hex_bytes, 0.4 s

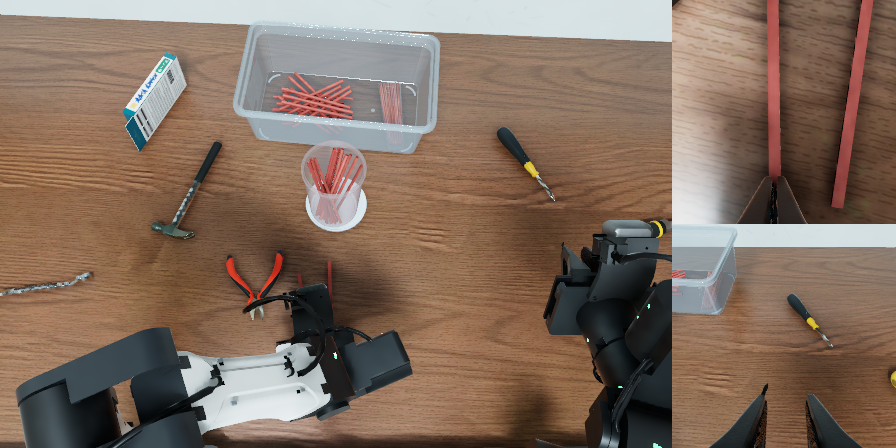R 276 626 236, 0 48 88, 100 1 0, 20. L -32 844 186, -12 87 48, 98 2 21, 3. Camera 858, 0 91 40, 100 0 0

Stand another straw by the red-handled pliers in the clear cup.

800800800800800800CA5A5F88549F7446DF68EFFF
